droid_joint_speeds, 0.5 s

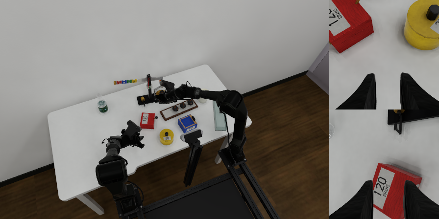R joints 35 104 -76 9 27 40, 402 -31 180, 48 42 -77, -11 -85 -52, 25. L joints -7 79 -31 -73 36 113, 258 138 135, 34 -63 -70, -89 -46 -2, 21. Camera -316 243 1181, 53 -23 -81, -40 -92 0

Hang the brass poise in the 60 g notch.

[0.21, 0.37, -0.64, -0.68, 0.76, 1.07, 0.75, 0.00, 0.00, -0.01, 0.01, 0.00, -0.01, 0.79]
